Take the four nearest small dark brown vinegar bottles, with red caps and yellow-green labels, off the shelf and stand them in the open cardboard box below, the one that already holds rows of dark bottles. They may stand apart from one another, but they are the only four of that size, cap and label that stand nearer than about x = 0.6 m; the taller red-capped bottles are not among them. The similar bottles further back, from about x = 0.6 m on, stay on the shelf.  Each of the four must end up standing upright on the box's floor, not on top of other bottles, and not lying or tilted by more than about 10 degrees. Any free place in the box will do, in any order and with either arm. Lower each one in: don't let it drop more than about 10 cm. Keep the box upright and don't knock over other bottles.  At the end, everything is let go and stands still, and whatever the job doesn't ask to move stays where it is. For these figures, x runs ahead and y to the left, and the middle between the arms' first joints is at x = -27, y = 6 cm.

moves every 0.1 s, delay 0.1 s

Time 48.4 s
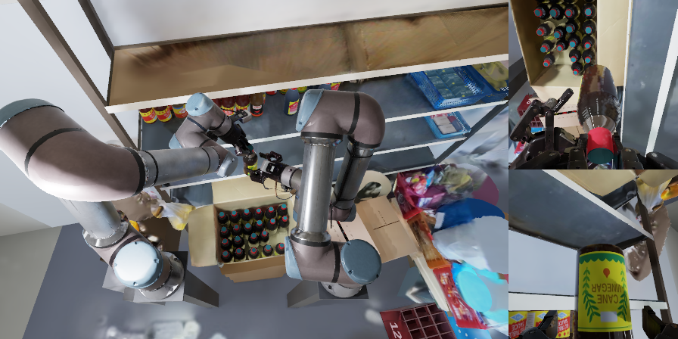C560 R498738396427537557439500421087 L498719397549587506487501599028

R572487508500514500500 L510520490501505499490
R580482528500519500500 L519540481501510499490
R586478542500523500500 L525559472500515500490
R591477547500525500500 L531573465500519500490
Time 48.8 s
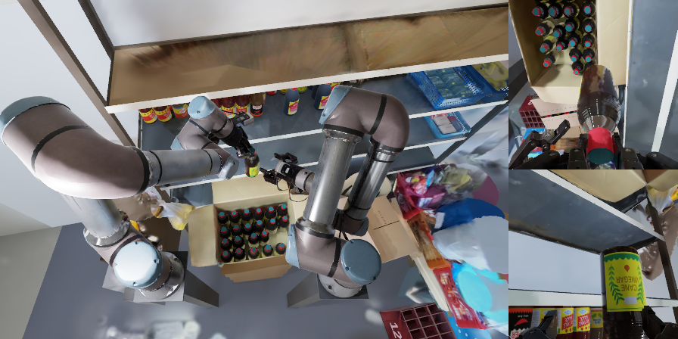C560 R515735397432537564432500427087 L500723395550587505491500600028

R595477548500526500500 L535582460500521500490
R599478544500526500500 L537587457500523500490
R602479540500526500500 L538590455499524500490
R605481533500525500500 L539591455499524500490
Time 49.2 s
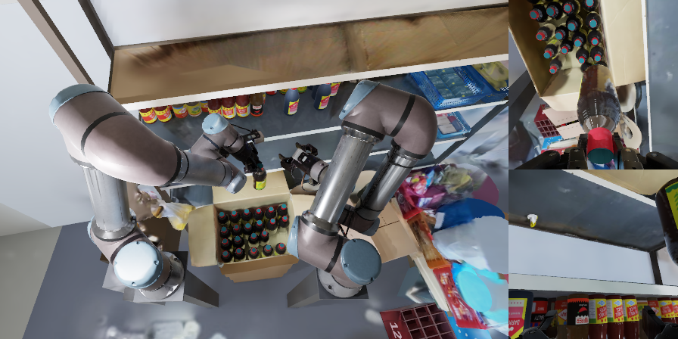C560 R536730409447537576418500443087 L509741387550587496508500600028

R607482527500524500500 L539592454499524500490
R604484522500522500500 L539592455500524500490
R601485518500521500500 L539592455500524500490
R585488514499518500500 L539592455500524500490
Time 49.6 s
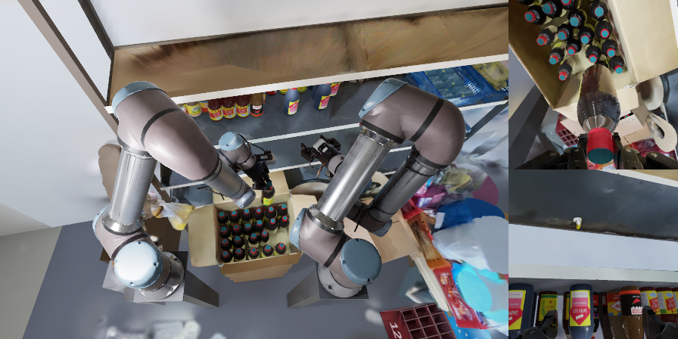C560 R561725416463537585408500461087 L519763377548587486528500596028

R571490511499515500500 L538593456500524500490
R549493507499510500500 L536595458500522500490
R531496505500506500500 L535596461500520499490
R517498503500504500500 L531599465500516499490
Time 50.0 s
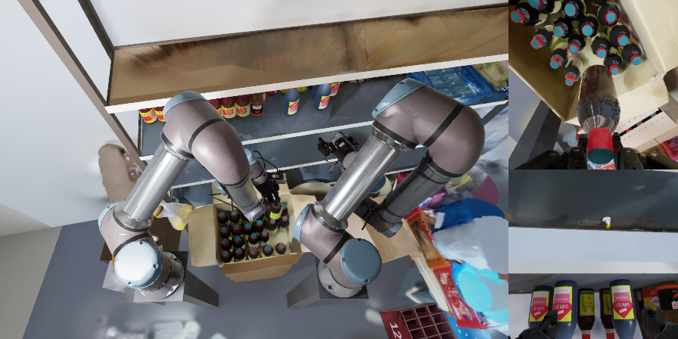C560 R579723420475537589404500473087 L528785367544587477546500589028

R509499502 L528601469500513499490
R505500501 L523599474500508500490
R503500501 L520597479500505500490
L515582484
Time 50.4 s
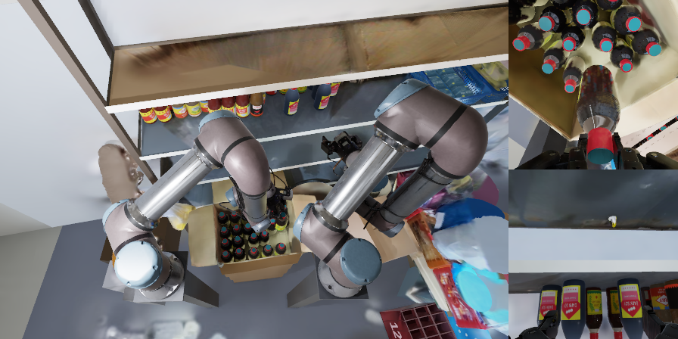C560 R582722420477537590403500475087 L536809360541587472556500583028

L511568488
L506547492
L503529495
L501516497
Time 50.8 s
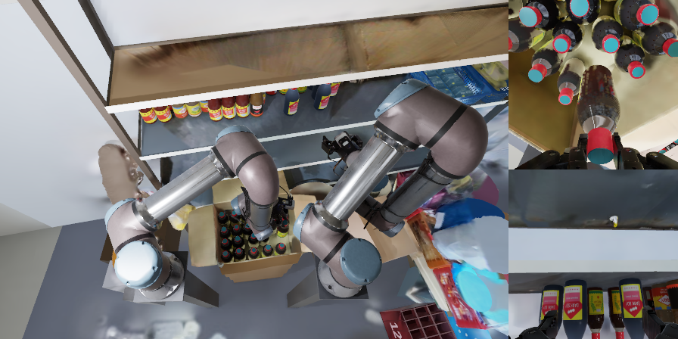C560 R582722421477537590403500475087 L539826357541587472557500582028

L499508498
L499504498
L499503499
L499502499
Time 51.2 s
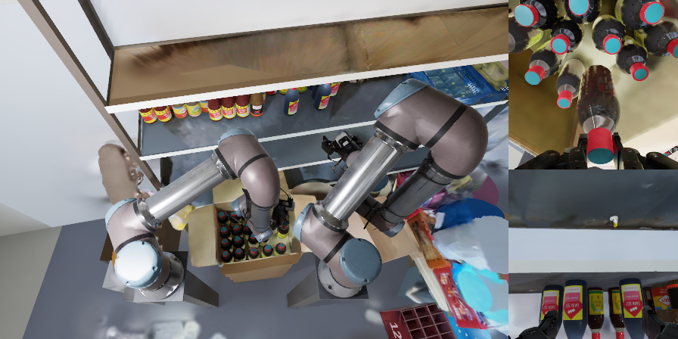C560 R582722421477537590403500475087 L540828356541587472557500582028

hold
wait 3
L499513500
L499527500
L499546500
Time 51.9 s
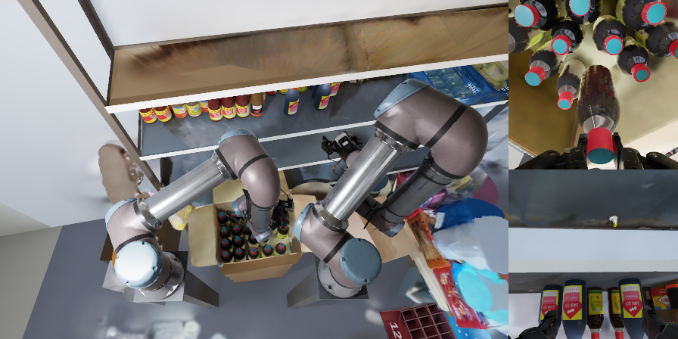C560 R582722421477537590403500475087 L539830356541587472557500582028

L500561500
L500569500
L500573500
L500563500
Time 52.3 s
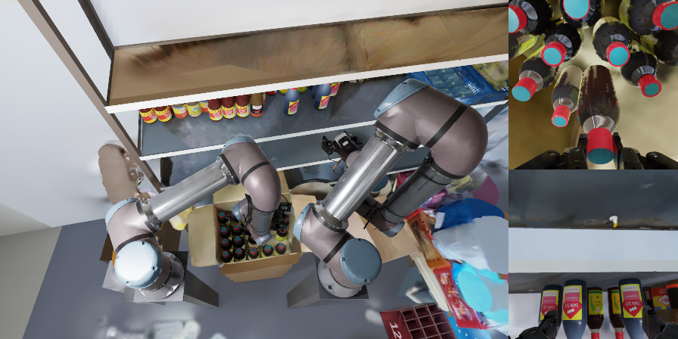C560 R582722421477537590403500475087 L539843356541587472557500582028

L500553500
L500541500
L500533500
L500523500
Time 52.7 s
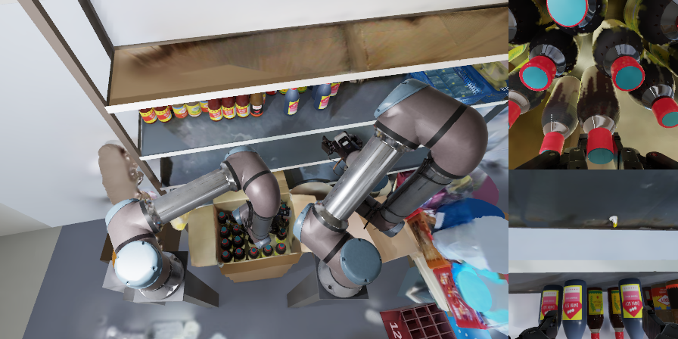C560 R582722421477537590403500475087 L539856356541587472557500582028

L500515500
L500509501500500500520
L500505501500500500520
L498491502500500500520
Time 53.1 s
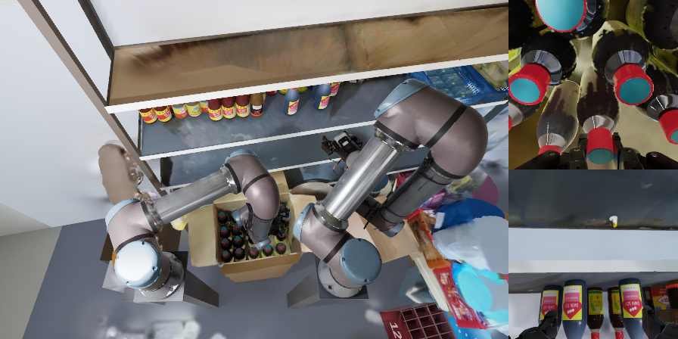C560 R582722421477537590403500475087 L539861356541587472557500582028

L495478504500500500520
L490458507500500500513
L486441511
L480425515
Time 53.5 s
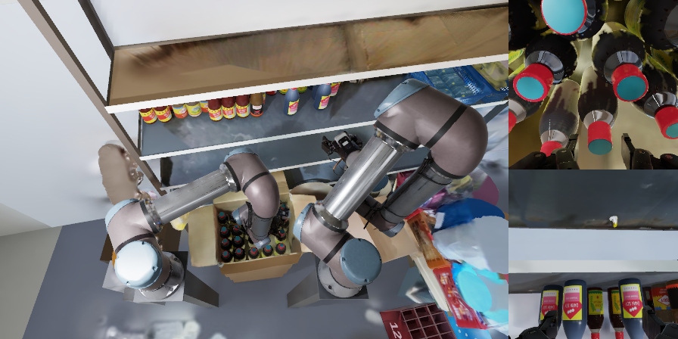C560 R582722421477537590403500475087 L538857357541587472557500582048

L475414518
L472407520499500500510
L470403521499500500510
L471405520500500500510
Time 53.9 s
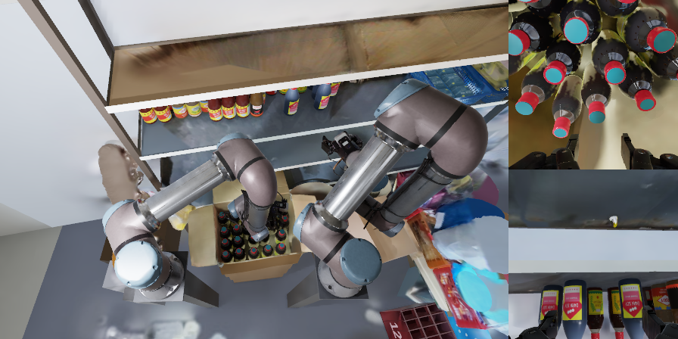C560 R582722421477537590403500475087 L533838361541587472557500582048

L472409519500500500510
L476423515
L480436512
L486456508
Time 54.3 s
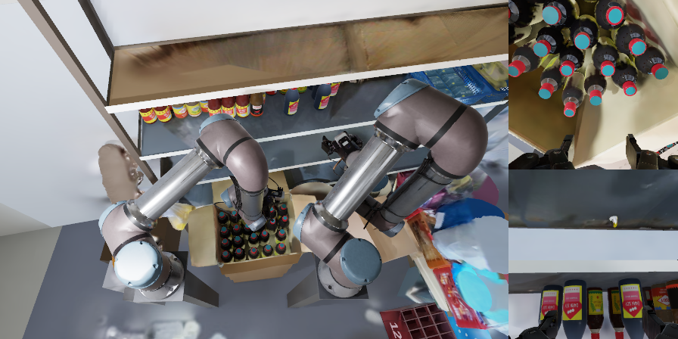C560 R582722421477537590403500475087 L527817365541587472557500582058

L491473504
L495485502
L497492501
L498495500
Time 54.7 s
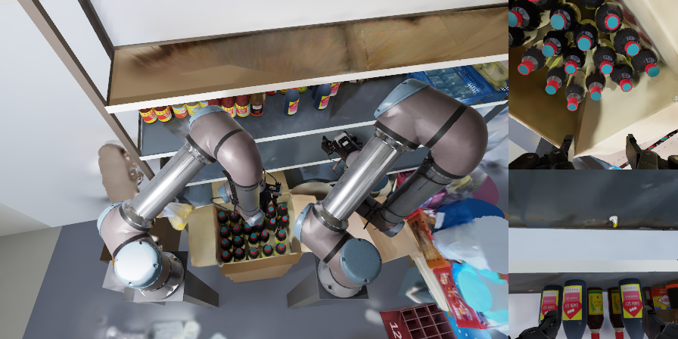C560 R582722421477537590403500475087 L524809367541587472557500582058

L498497500
L499497500
hold
hold
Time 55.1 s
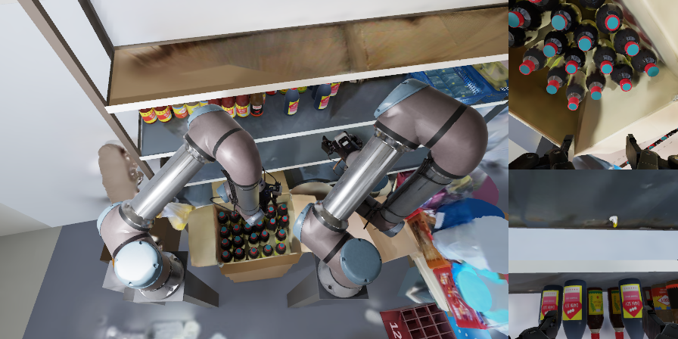C560 R582722421477537590403500475087 L524808367541587471557500582058

hold
hold
hold
hold
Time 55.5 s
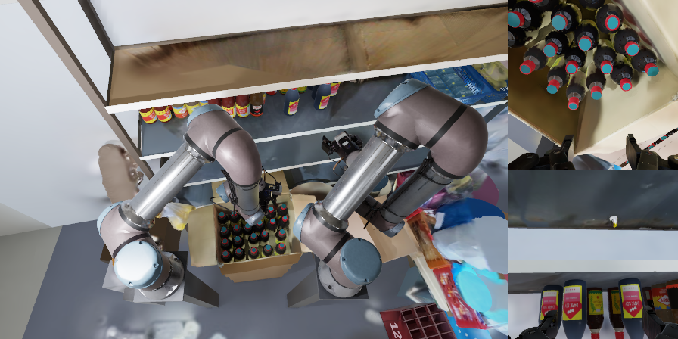C560 R582722421477537590403500475087 L524807367541587471557500582058

hold
hold
hold
hold
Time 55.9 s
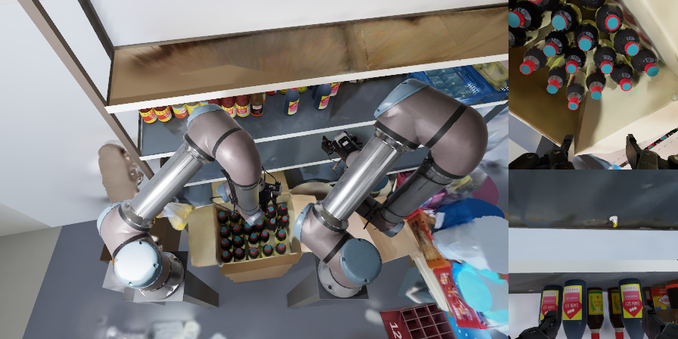C560 R582722421477537590403500475087 L524807367541587471557500582058

hold
hold
hold
hold
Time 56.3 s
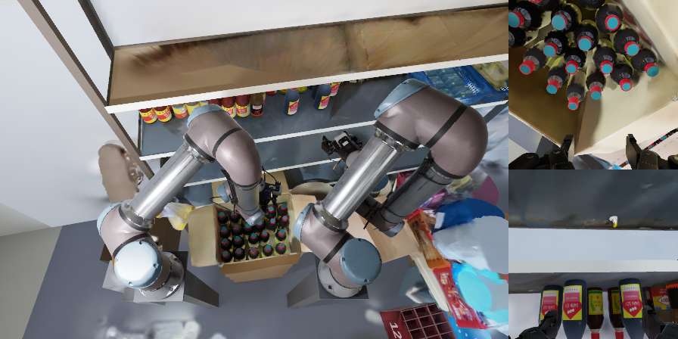C560 R582722421477537590403500475087 L524808367541587471557500582058

done
